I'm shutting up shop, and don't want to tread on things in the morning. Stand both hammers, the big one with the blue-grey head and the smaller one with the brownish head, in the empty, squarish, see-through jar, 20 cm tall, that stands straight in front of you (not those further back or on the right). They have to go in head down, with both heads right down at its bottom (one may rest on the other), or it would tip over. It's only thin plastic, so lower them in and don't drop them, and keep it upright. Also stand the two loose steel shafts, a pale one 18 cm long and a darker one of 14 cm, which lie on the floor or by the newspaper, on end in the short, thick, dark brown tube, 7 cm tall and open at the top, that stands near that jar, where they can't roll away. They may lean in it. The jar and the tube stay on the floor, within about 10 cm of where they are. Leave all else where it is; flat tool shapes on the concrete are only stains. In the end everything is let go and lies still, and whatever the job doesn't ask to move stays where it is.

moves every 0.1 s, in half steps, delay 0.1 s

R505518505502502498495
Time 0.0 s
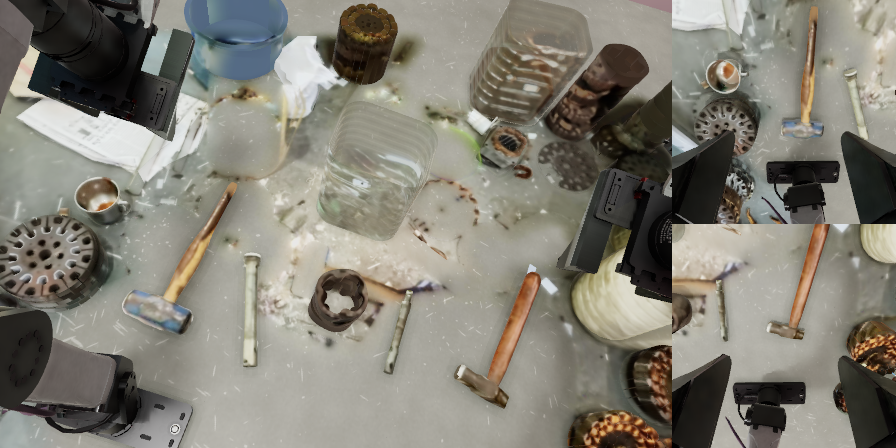C561 R588607296513589544596500471087 L454608334514589544596498472087

R510536510503506497495
R526578523508512492485
R538598535517518486487
R553610546524524480480
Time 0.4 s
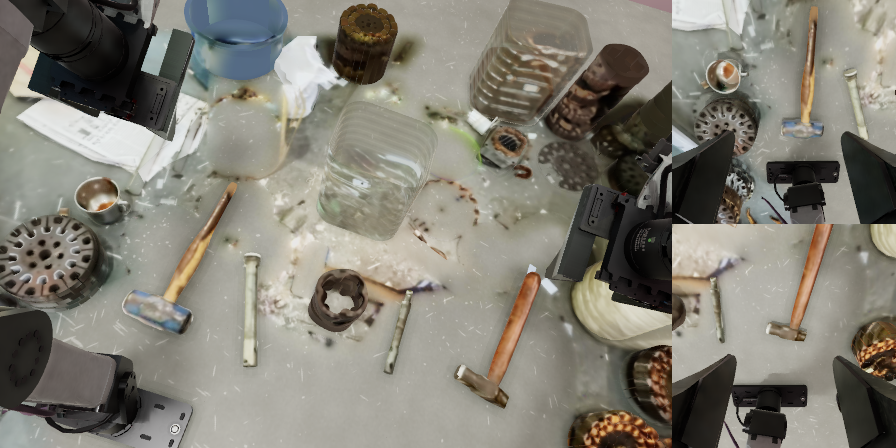C561 R588622296512591539595501469072 L454608334514589544596498472087

R565608562531528475487
R577606571537532471488
R584604574538532469495
R590594576538530477500
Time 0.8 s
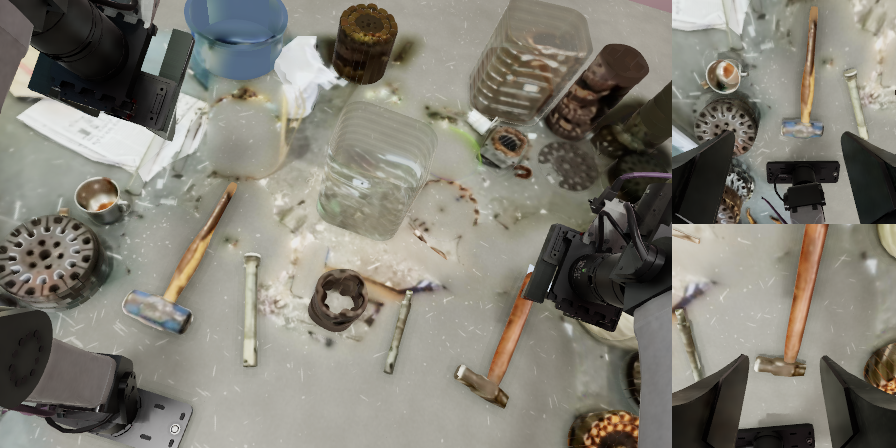C561 R594647301522589541592496460055 L454608334514589544596498472087

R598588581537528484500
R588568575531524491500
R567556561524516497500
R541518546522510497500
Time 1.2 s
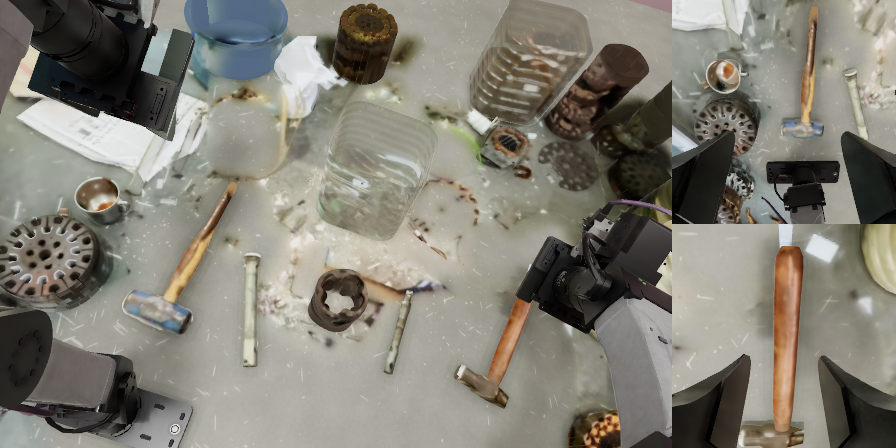C561 R605663308529584545586497450055 L454608334514589544596498472087

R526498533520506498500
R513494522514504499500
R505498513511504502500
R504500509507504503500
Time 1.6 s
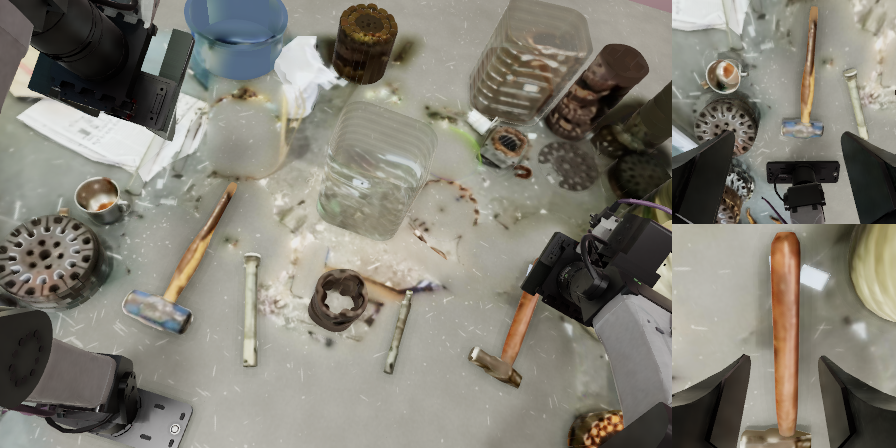C561 R608663311532581549586497448055 L454608334514589544596498472087

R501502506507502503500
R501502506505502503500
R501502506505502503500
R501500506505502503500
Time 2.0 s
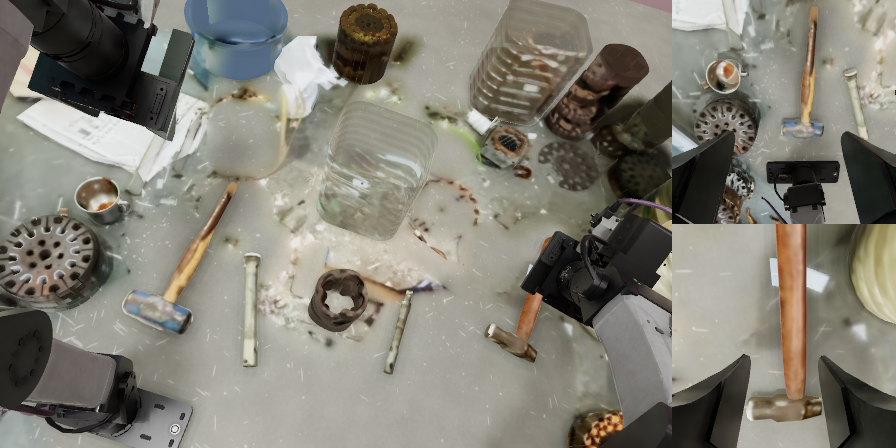C561 R608663311532581550586498448055 L454608334514589544596498472087

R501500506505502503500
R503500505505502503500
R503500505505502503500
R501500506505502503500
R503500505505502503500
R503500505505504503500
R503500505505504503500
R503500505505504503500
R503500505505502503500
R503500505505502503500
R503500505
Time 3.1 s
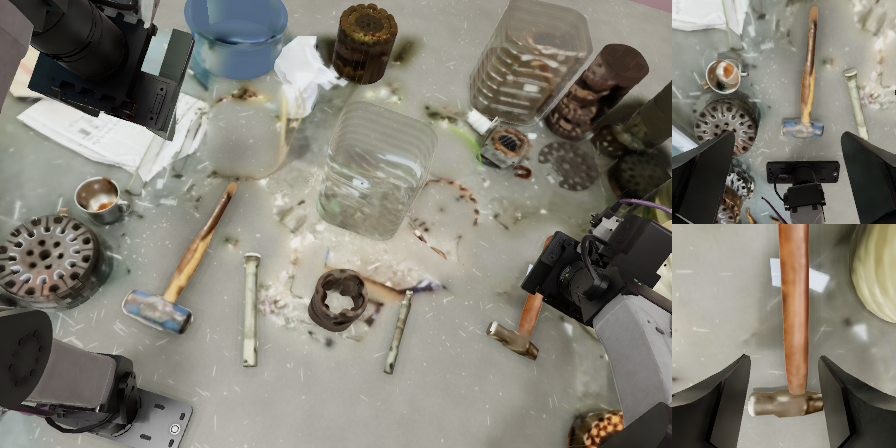C561 R608663311532581550585498448055 L454608334514589544596498472087

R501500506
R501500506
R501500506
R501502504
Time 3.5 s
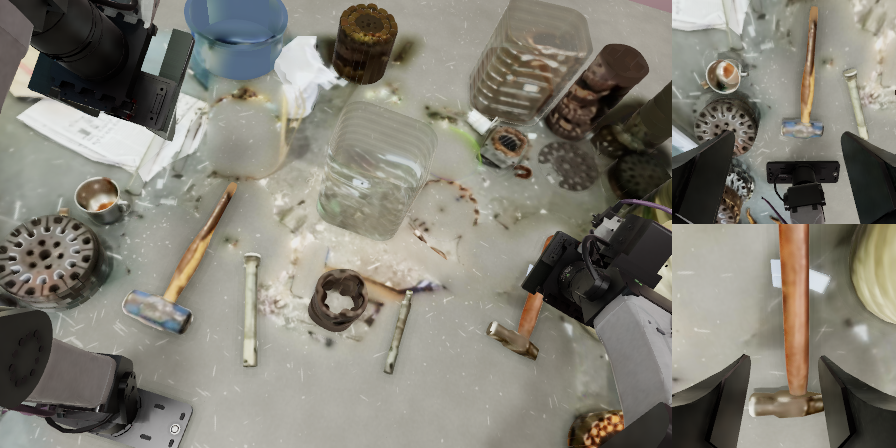C561 R608662311531580551585499448055 L454608334514589544596498472087

R503502503
R507508503504500499500
R511514504506498499500
R516532499507494496500
R521548495507488496500
R518554496507486496500
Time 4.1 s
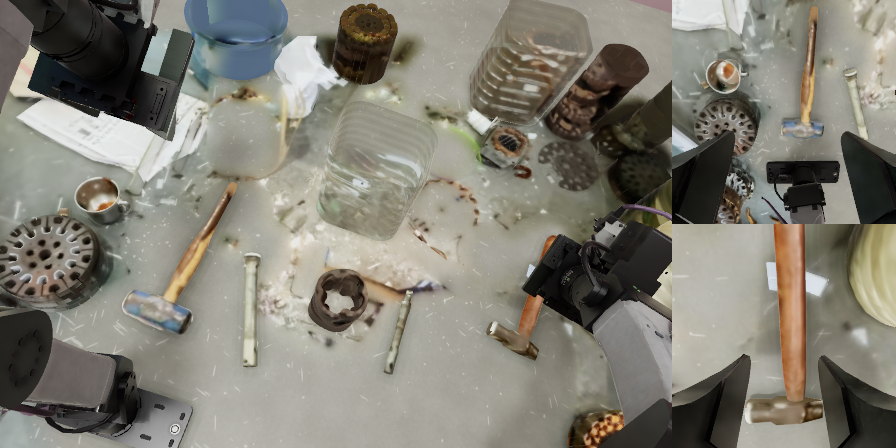C561 R609667310531579552585501448055 L454608334514589544596498472087

R513550505507488494500
R507534513507490494500
R506522517507492494500
R505516515507494494500
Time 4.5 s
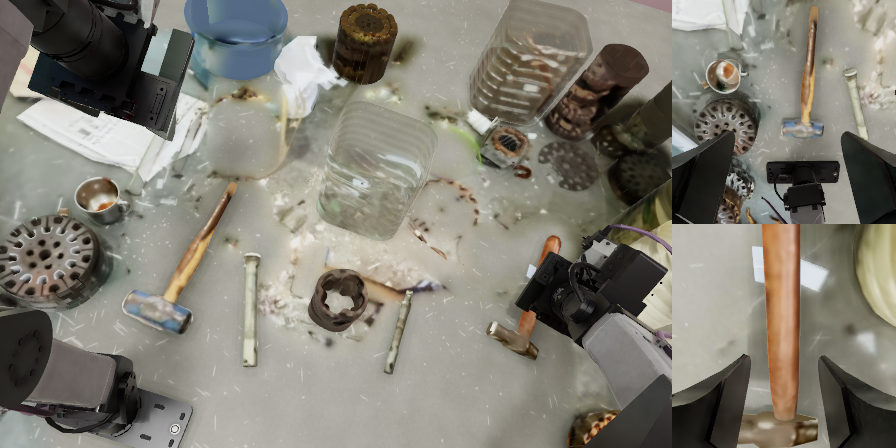C561 R610674309530579554587501450055 L454608334514589544596498472087

R505518511505494495500
R501518506503494495500
R501514506502494498500
R501508506502496498460
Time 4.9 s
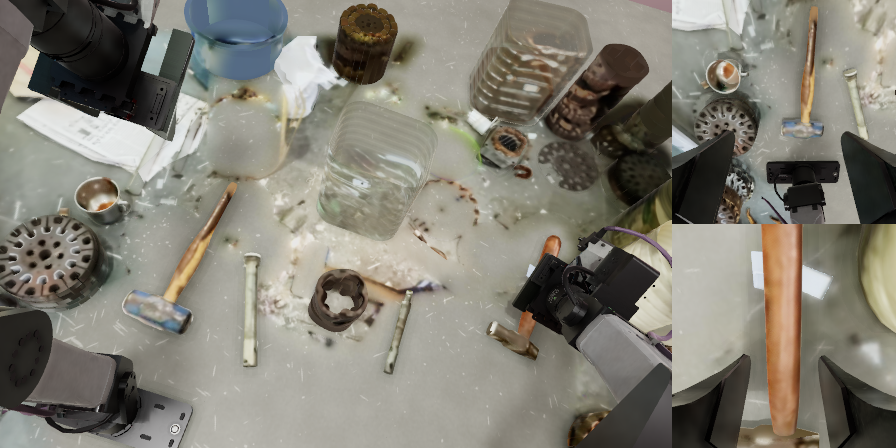C561 R611677310530578555587501451055 L454608334514589544596498472087

R501504506502496498460
R501502504502496498460
R501502504502496498474
R501502504502496498474
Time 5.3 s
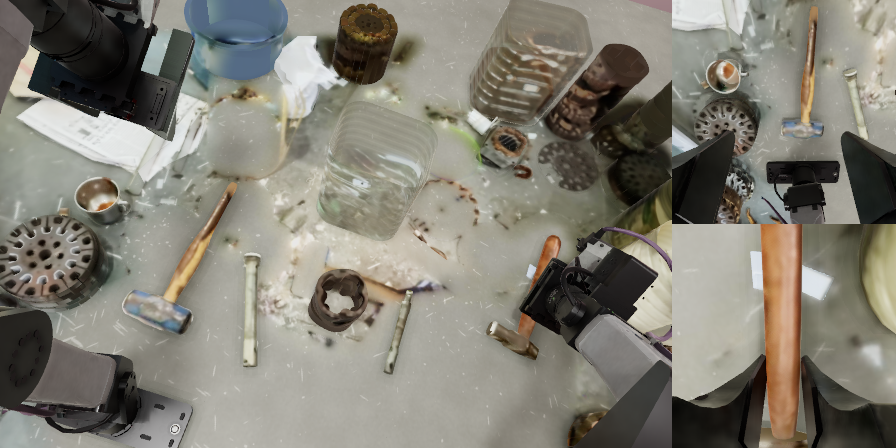C561 R611677310530578555587501451028 L454608334514589544596498472087

R501502504502496498473
R497498507502490498490
R492492508502486498490
R482490512502472498490
R472488514502460498490
R465488516502450498490
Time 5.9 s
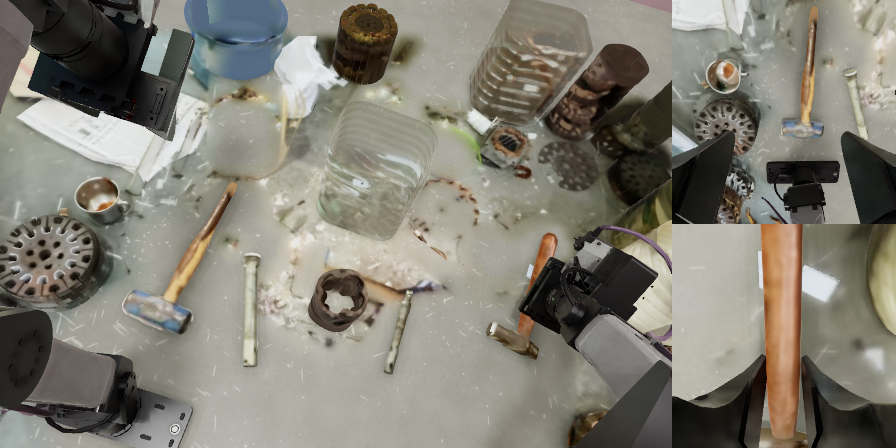C561 R610677311526578558591501458028 L454608334514589544596498472087

R460490513502446500490
R457492511500444500490
R455496508500444500490
R462500504498454500490
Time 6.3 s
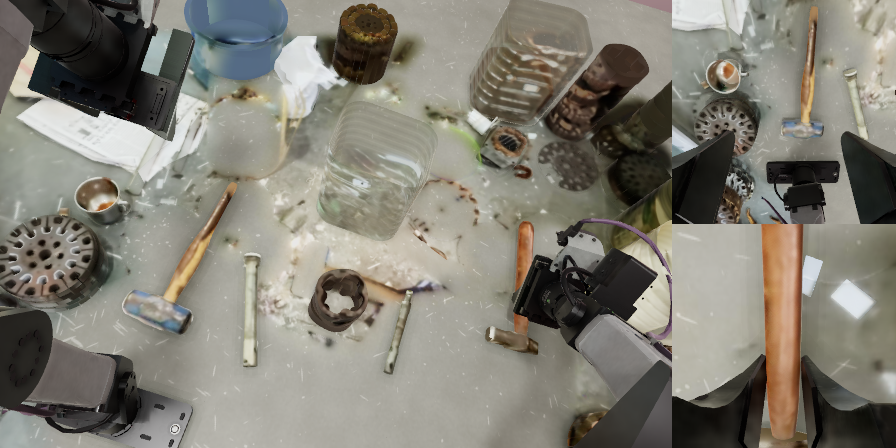C561 R605677313512576564598500481028 L454608334514589544596498472087

R469506501498462500490
R479504498496474501528
R483504498496482501528
R487502499497490503525
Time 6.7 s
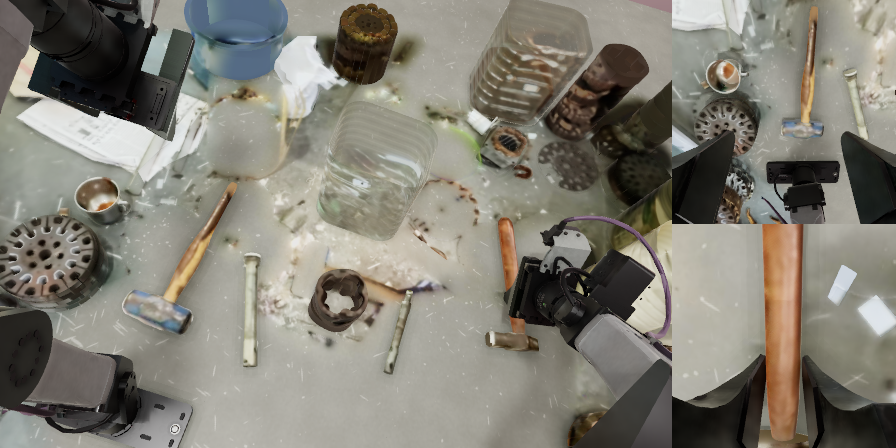C561 R602677314505576565600499494041 L454608334514589544596498472087

R489500498497492503500
R489502496495494505500
R489502496495494505500
R489502496495496505500
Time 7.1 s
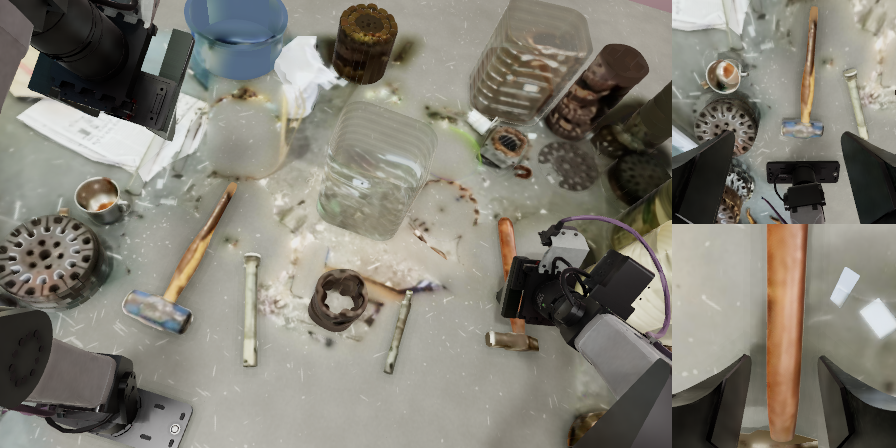C561 R602677314504576565600499496054 L454608334514589544596498472087

R492490500497496505500
R491478504497496505500
R492450518495496503500
R493424534493496504500
R493422563484496503500
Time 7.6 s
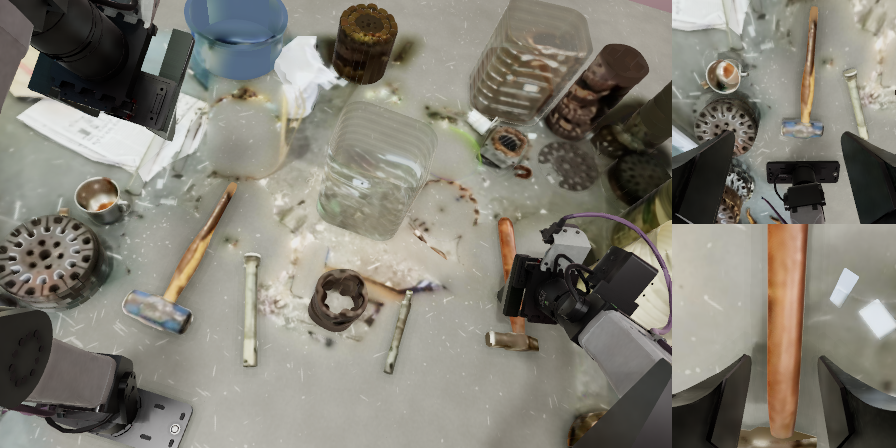C561 R603673316503576565600499496054 L454608334514589544596498472087

R487438581474498504500
R481472584462502506500
R480498570453506508500
R481510537455508508500
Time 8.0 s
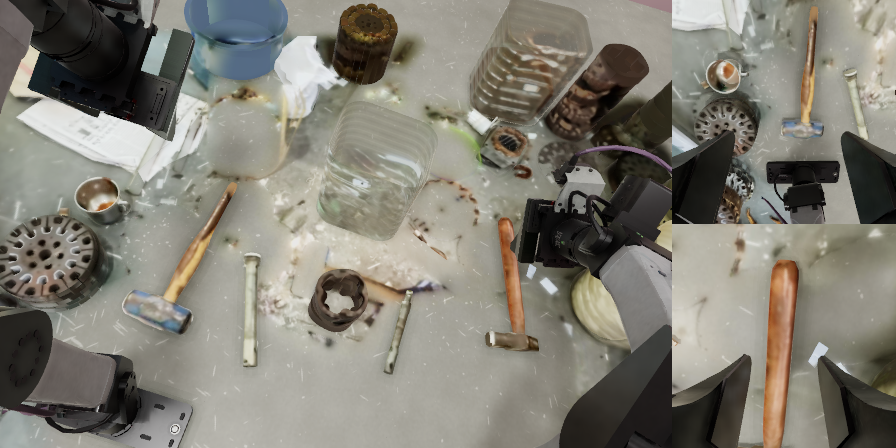C561 R604662336501579561600498501054 L454608334514589544596498472087

R485506514460508507500
R484508485468508505500
R487508476477506505500
R486508474482504504500
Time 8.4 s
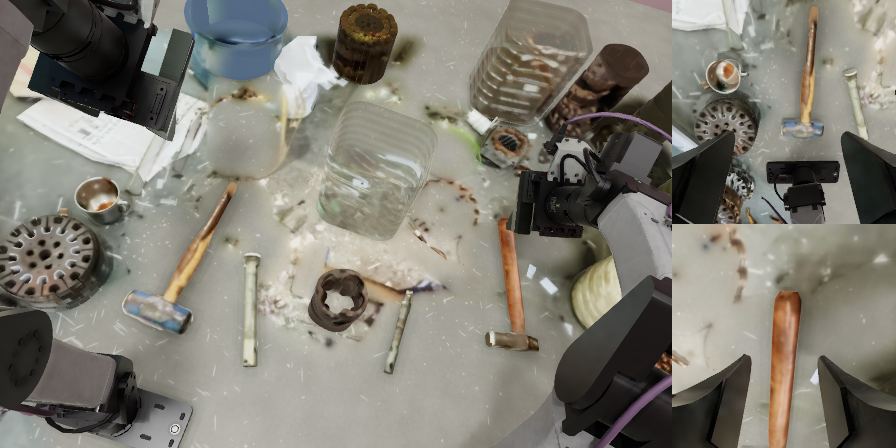C561 R603662340501585552600500499054 L454608334514589544596498472087

R487506478486504503500
R490504484488504501500
R491504486488504501500
R489504486488502501500
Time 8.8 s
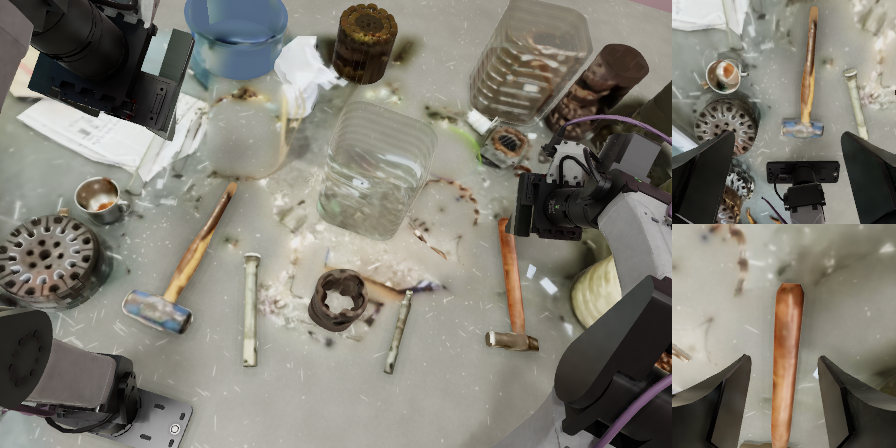C561 R603662340501586551600500499054 L454608334514589544596498472087

R489504486488502503500
R489504488490502502500
R489502488490502500500
R492502490490502500500
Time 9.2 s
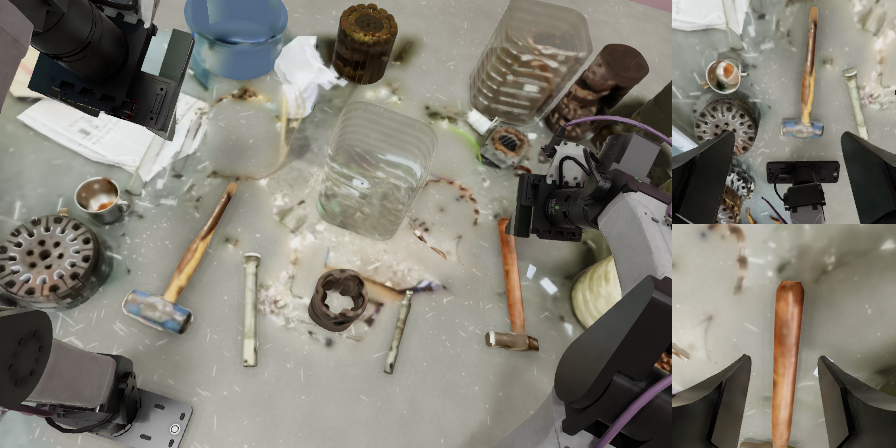C561 R603663339501587550600500498054 L454608334514589544596498472087

R492502490490502500500
R490502490490502500500
R490502490490502500500
R490502490490502502500
R490502490490502502500
R490502490490502502500
R490502490490502500500
R492502490490502500500
R492502492492502500500
R492502493492502502500
R492502493494502501500
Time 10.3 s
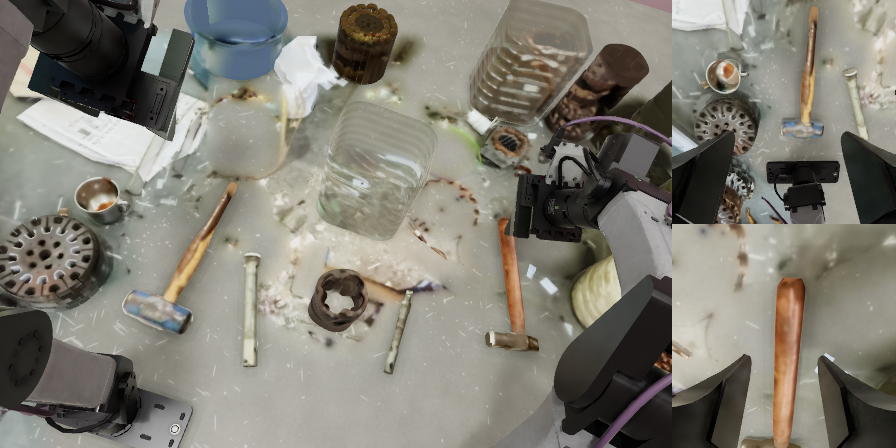C561 R603663339501587549600500498054 L454608334514589544596498472087

R492502493494500501500
R492502493494500499500
R492500493494500499500
R494510493492502500500
R495518495490502500500
R498544502490506500500
R503564512490508500500
R504564518494508499500
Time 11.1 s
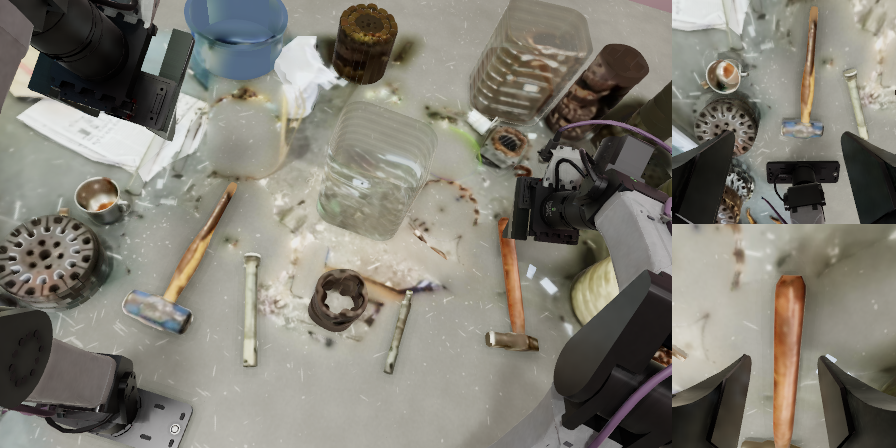C561 R603668338500589545600502496054 L454608334514589544596498472087

R507554521498506498500
R504536520
R502526518
R501526514
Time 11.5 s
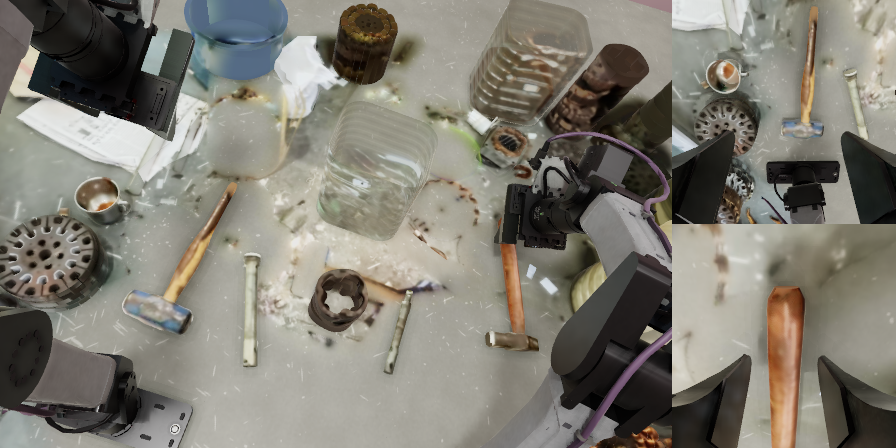C561 R604675340501590544600502494054 L454608334514589544596498472087

R498528511
R495528507
R495526505
R494520501498502498460
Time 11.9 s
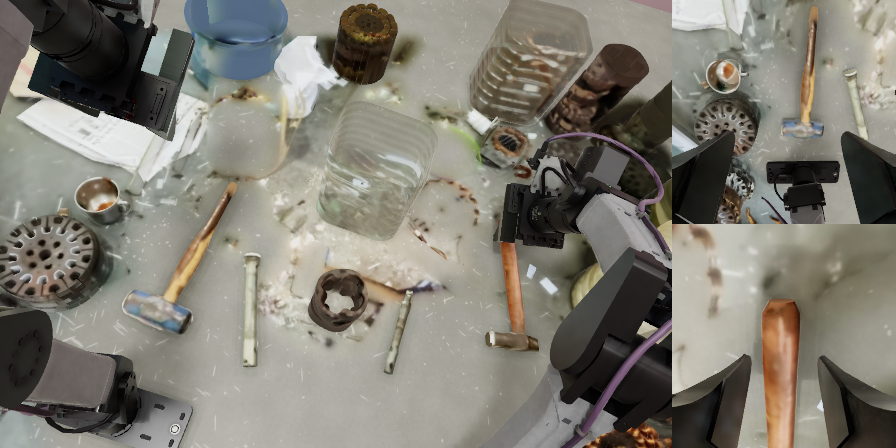C561 R605676342501589546600502494054 L454608334514589544596498472087

R494518499498502498460
R493516497496502499461
R493516497496500499474
R493516497496500499473
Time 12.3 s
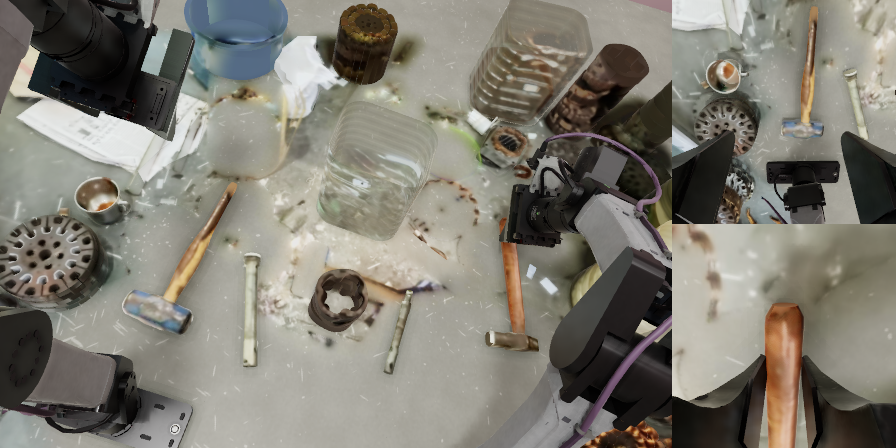C561 R605677342502589546600502494028 L454608334514589544596498472087

R493516497496500499473
R494506499498500498490
R495494503
R498462511503502497490
R500428518507502496490
R504378520511504495490
R507334521517506494490
R508306507523508495490
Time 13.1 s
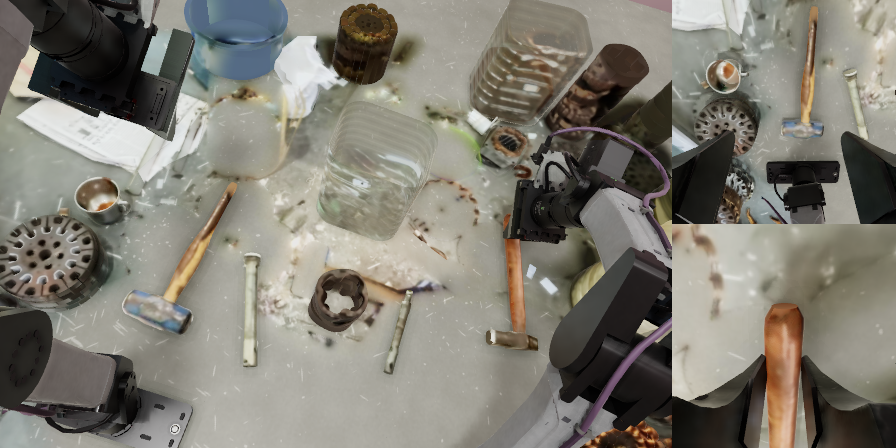C561 R606670344503589545600501492028 L454608334514589544596498472087

R505288487527508494490
R503286456543508493490
R499292439559508491490
R498324425574508490490
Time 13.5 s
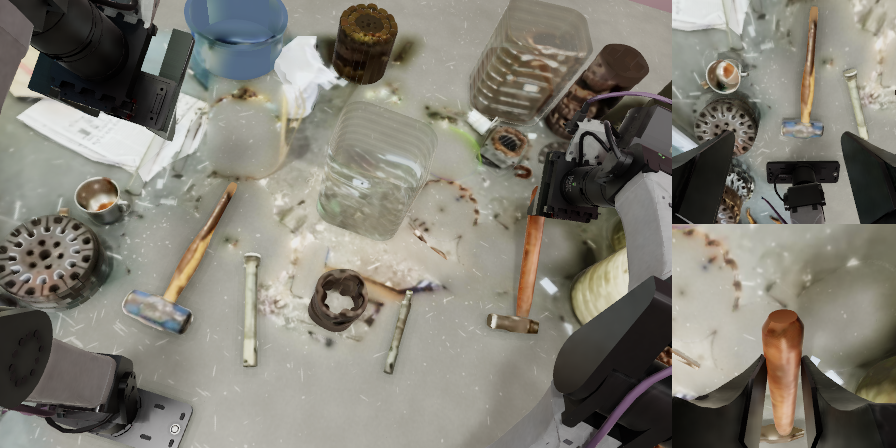C561 R606647340508582557599499489027 L454608334514589544596498472087

R498352435586506489490
R498380453589502487490
R496396464589500487490
R494398475588496483490
